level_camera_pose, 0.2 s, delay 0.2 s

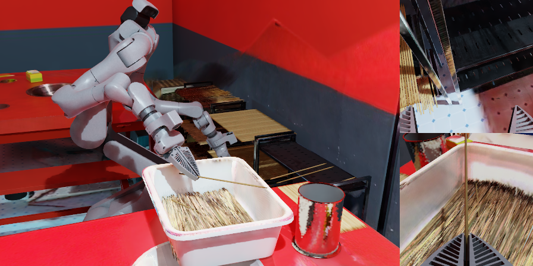R -14 632 1343, 60 63 -50, -67 5 -74, 3. L 189 1034 2256, 52 85 4, 5 2 -100, 119. Base. Head -29 39. Camera 786, 0 34 94, 100 0 0
R496658586560563450433505426003 L547758814552585504505502400119 B500500500 E500500

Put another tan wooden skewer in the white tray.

R493674585548576457433501426000
